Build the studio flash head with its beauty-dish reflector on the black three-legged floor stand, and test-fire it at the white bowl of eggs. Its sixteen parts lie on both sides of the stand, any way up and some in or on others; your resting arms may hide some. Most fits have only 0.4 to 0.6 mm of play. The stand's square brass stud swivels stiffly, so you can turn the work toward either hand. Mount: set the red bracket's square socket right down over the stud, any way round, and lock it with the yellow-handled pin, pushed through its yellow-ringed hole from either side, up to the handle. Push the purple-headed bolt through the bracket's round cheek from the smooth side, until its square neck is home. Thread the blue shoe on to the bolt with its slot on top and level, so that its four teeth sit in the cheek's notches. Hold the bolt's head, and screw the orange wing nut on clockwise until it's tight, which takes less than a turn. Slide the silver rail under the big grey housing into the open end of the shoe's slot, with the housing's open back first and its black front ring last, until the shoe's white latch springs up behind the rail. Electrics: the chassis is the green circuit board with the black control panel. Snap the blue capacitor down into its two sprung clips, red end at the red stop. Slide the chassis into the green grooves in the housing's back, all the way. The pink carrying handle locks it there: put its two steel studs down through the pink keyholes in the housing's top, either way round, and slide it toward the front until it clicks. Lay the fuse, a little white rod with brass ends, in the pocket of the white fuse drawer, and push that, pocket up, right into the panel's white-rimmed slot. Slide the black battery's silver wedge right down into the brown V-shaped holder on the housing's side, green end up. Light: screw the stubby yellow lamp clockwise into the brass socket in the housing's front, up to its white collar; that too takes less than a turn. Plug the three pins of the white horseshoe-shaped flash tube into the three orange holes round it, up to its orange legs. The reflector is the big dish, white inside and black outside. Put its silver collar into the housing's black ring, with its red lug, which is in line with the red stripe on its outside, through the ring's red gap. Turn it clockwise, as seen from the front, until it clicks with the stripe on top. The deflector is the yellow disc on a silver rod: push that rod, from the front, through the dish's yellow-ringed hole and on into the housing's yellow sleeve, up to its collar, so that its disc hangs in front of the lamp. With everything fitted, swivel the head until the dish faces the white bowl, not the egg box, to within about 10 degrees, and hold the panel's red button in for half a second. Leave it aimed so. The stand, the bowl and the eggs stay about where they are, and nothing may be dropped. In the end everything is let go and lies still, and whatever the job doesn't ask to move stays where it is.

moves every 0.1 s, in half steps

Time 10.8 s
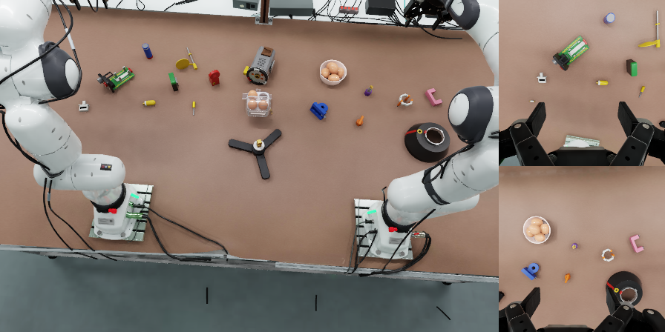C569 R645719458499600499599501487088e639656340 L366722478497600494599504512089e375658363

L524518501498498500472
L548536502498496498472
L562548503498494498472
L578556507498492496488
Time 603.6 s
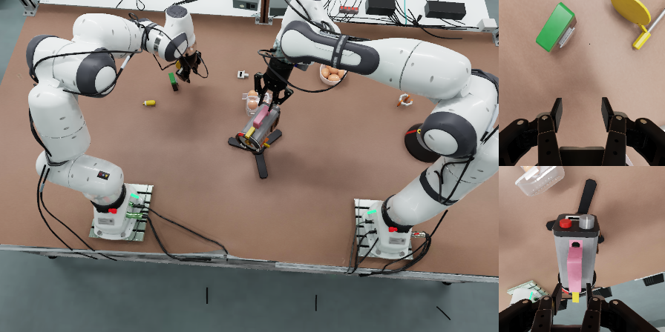C569 R515743394473588460584501446036e618659340 L439799464498600500555501583052e392667376

L440476462498514494500
L432478459498514494500
L451480466498510492500
L447478466500510492500
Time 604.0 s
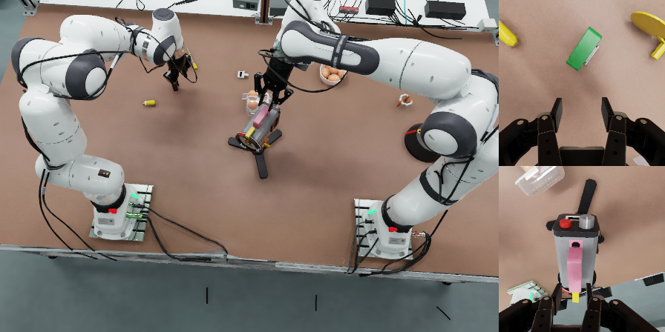C569 R515743394473588460584501446036e618659340 L428798459498600500560502580052e389663371

L444478464500512492500
L434478461500514492500
L451480470500512492500
L445478468502512492500
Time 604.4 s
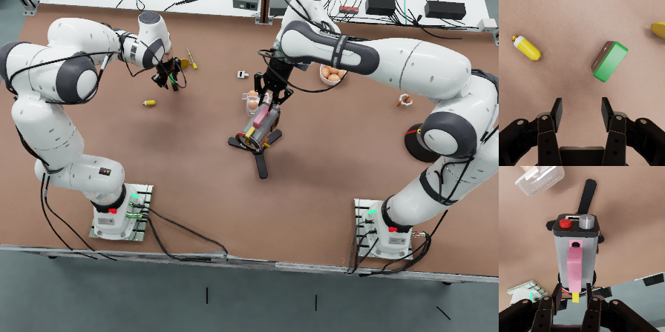C569 R515743394473588460584501446036e618659340 L418797454498600499565502576052e385660366

L441478468502512494500
L431480465502514494500
L447480474502510494500
L443480474502510494500
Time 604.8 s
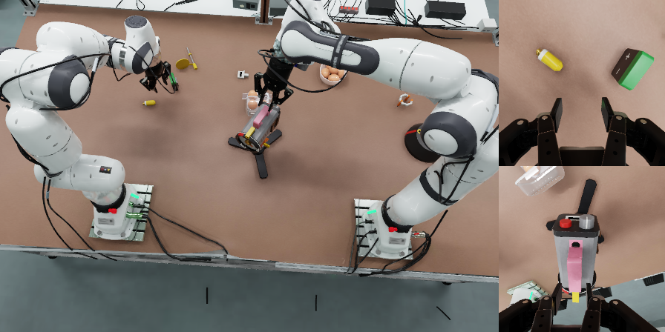C569 R515743394473588460584501446036e618659340 L408797449498600499570502572052e382658360

L439478472502510494500
L429480469502512494500
L445480478502510494500
L441480476502510494500
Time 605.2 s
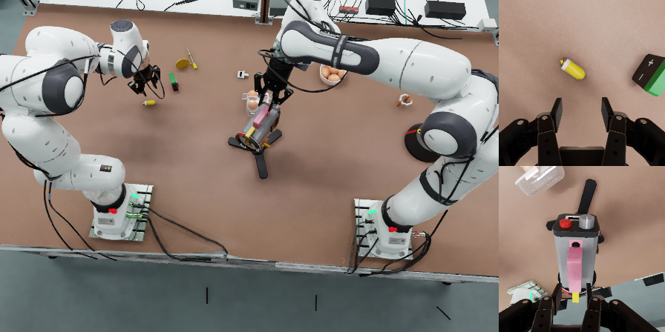C569 R515743394473588460584501446036e618659340 L397796445498600498573502568052e380656355

L439480474502512494500
L429480471504514494500
L445480480504510494500
L441480478504510494500
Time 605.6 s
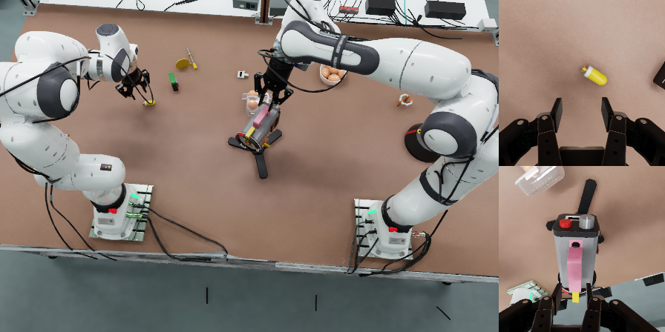C569 R515743394473588460584501446036e618659340 L387796440498600498577503563052e378654350

L437480477504510494500
L427482475504512494500
L443482482504510494500
L441482480504510494500
